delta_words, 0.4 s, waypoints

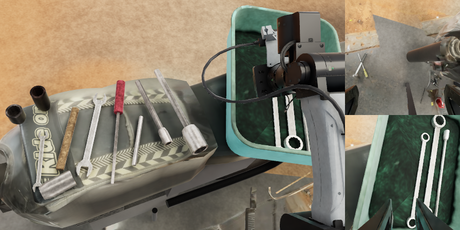R 295 559 396, 16 84 52, 96 -25 11, 29. L -410 583 119, -13 89 44, 97 1 25, 98. Camera 752, 12 88 46, 99 -13 0

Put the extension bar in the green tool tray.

R left 160 up 5 near 60 tipnear 2 ccw 15 tipleft 11 open 1 L tipaway 0
